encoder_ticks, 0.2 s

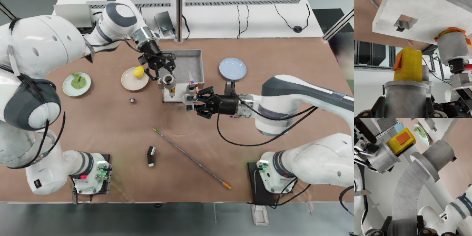R joints 27 -37 34 -157 140 138 -10, 212 -28 399, 16 97 -16, -54 -5 -84, 31. L joints -63 17 34 -99 -62 78 -46, 331 59 379, -72 -51 -47, 52 -85 11, 49. Camera -54 20 937, 35 1 -94, -1 -100 -1
2358,1629,2436,266,3646,3621,1938,31,1337,2247,2440,918,1344,2933,1520,49

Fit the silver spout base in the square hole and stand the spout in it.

2358,1654,2429,270,3647,3634,1979,0,1363,2296,2414,966,1362,2921,1486,9
